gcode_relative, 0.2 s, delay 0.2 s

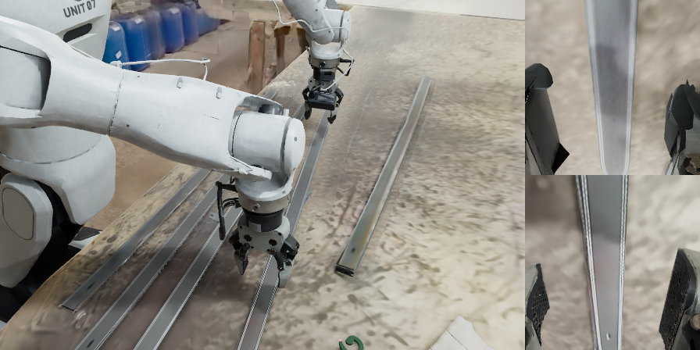R 533 -105 69, 1 0 -100, 98 18 1, 65. L 420 491 70, -1 -1 -100, -98 -18 1, 56. Camera 759 -579 606, -36 75 -55, 90 43 0

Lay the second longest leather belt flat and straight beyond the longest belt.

T1 G91 G1 X0.4 Y0.0 Z-12.1 A0.0 B0.0 C0.0 S65.0
T2 G91 G1 X0.0 Y1.0 Z-12.4 A0.0 B0.0 C0.0 S57.2
